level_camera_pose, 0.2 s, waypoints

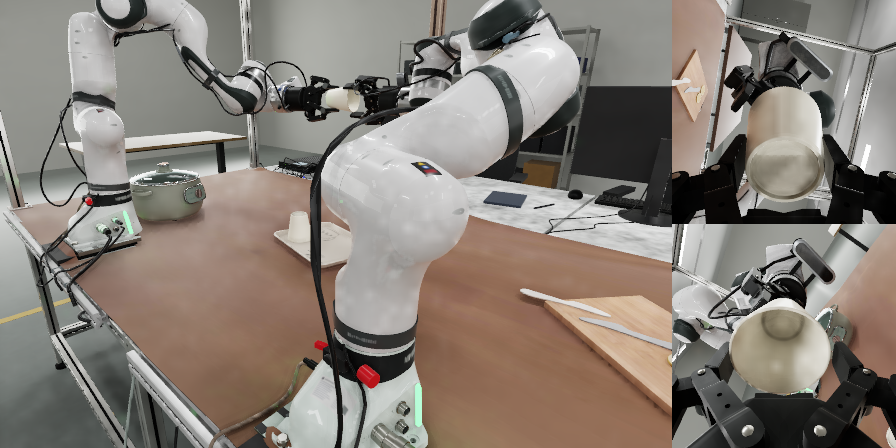R 35 41 1249, -86 0 51, 25 87 42, 88. L 2 37 1276, 86 -2 -51, 9 -98 19, 61. Camera 469, 0 33 95, 100 0 0
R509510562414500551525587542088 L500509569586498449509402519061

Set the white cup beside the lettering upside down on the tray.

R516510559414501551526587542088 L495512571586497449509402520021
